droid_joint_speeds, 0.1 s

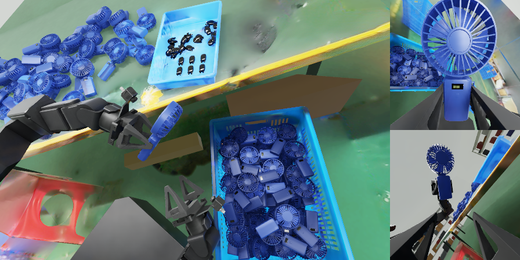R joints -8 13 -4 -91 -113 24 61, 423 -175 31, 43 79 43, 57 13 -81, 71. L joints 75 -22 -71 93 114 15 -38, 482 -96 134, 15 -90 -41, -66 -40 64, 47. Camera 454 -407 561, 21 46 -86, 56 -78 -28

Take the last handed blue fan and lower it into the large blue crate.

[-0.36, -0.53, 0.20, 0.29, -0.45, 0.45, 0.20, 0.28, 0.00, 0.00, -0.01, 0.00, 0.00, 0.00, 0.00, 0.96]
